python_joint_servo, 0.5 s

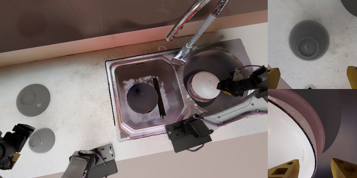R joints -72 126 67 -37 -8 -33, 120 -534 -71, 10 14 -98, -63 -76 -18, 40. L joints 55 77 60 -64 1 5, 144 433 137, 10 12 -99, 77 -64 0, 86. Camera 98 3 699, 22 -7 -97, -29 -96 0
right.servo_j([-1.264, 2.192, 1.167, -0.654, -0.143, -0.579])
right.gripper.move(0.040)
left.servo_j([0.961, 1.345, 1.055, -1.125, 0.013, 0.088])
left.gripper.move(0.086)

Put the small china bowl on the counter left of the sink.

right.servo_j([-1.262, 2.215, 1.145, -0.609, -0.143, -0.580])
left.gripper.move(0.085)
